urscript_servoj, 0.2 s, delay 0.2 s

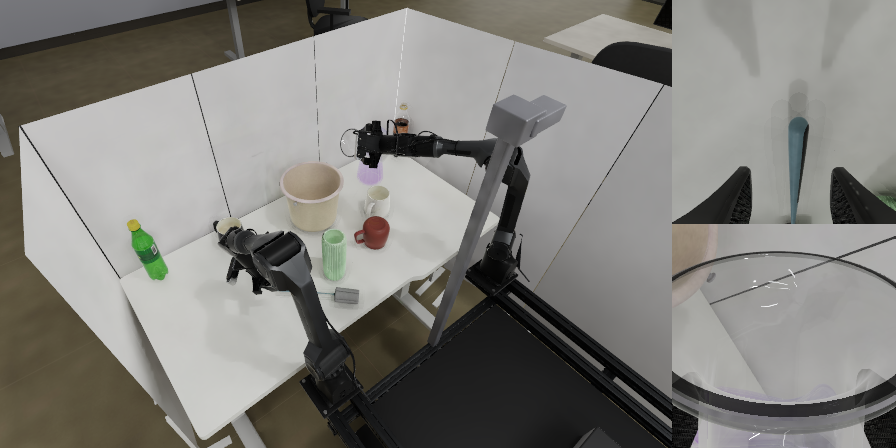R joints 25 97 -79 -57 27 -1, 490 -156 291, 87 3 -49, 46 -39 80, 76. L joints 8 109 -70 -20 66 -30, 319 285 79, -15 -34 -93, 76 -64 11, 38. Camera -351 527 1049, 57 -39 -72, -57 -82 0
servoj([0.4313, 1.6932, -1.3704, -0.9908, 0.4688, -0.0156]) # right
rq_move(60) # right
servoj([0.1450, 1.9080, -1.2188, -0.3523, 1.1550, -0.5249]) # left
rq_move(157) # left

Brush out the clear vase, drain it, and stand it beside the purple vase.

servoj([0.2190, 1.5683, -1.1627, -0.9015, 0.2058, 0.1164]) # right
rq_move(163) # right
rq_move(154) # left
